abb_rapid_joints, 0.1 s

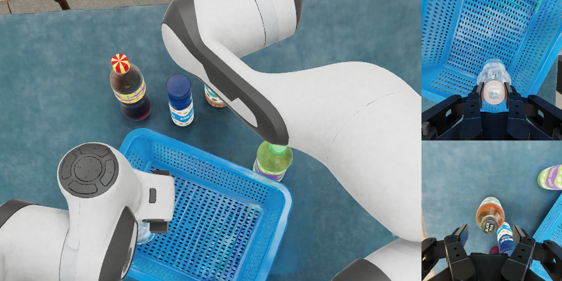R joints 12 30 11 -86 -6 116 67, 650 -3 230, 0 0 -100, -100 -3 0, 64. L joints -6 -19 -8 -160 -4 141 37, 356 165 168, -1 0 -100, -100 3 1, 28. Camera 206 28 1081, 30 0 -95, -2 -100 0
T_ROB_R: MoveAbsJ [12.2,30.2,10.8,-86.4,-5.9,115.8,67.5], vmax, fine, tool0;
T_ROB_R: g_MoveTo 63.8;
T_ROB_L: MoveAbsJ [-6.1,-19.3,-8.3,-160.5,-4.4,141.1,36.7], vmax, fine, tool0;
T_ROB_L: g_MoveTo 28.2;

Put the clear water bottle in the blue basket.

T_ROB_R: MoveAbsJ [12.4,30.5,10.7,-86.5,-6.0,116.1,67.6], vmax, fine, tool0;
T_ROB_R: g_MoveTo 64.0;
T_ROB_L: MoveAbsJ [-6.0,-19.2,-8.4,-160.4,-4.4,141.1,36.7], vmax, fine, tool0;
T_ROB_L: g_MoveTo 56.1;
